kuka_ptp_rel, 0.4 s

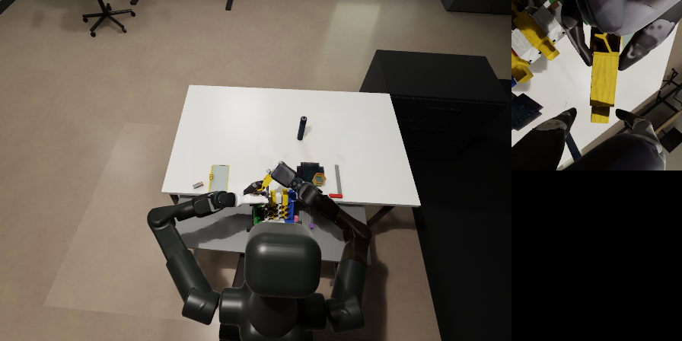R joints -62 -30 42 -5 -57 -5 27, 535 1 255, 56 32 -76, 25 81 53, 45, tips -10 79 175, -10 140 187, -17 88 124, -37 96 123, -56 103 119. L joints -72 49 -72 -12 130 -11 21, 491 39 235, 89 -45 2, -37 -75 -54, 23, tips -10 97 165, -12 148 168, 6 108 114, 22 106 114, 43 109 112. Camera -90 49 1281, 53 3 -85, 6 -100 1

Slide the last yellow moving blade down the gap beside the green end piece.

R: PTP_REL {A1 -0.16, A2 -0.04, A3 -0.08, A4 0.15, A5 0.27, A6 -0.23, A7 0.14}
R: GRIP(0.0)
R: SET_thumb({thumb_x -0.3, thumb_y 9.6, thumb_z -2.9})
R: SET_index({index_x -0.1, index_y -11.4, index_z -2.0})
L: PTP_REL {A1 -0.13, A2 0.05, A3 -0.12, A4 0.08, A5 -0.10, A6 0.07, A7 0.01}
L: GRIP(0.0)
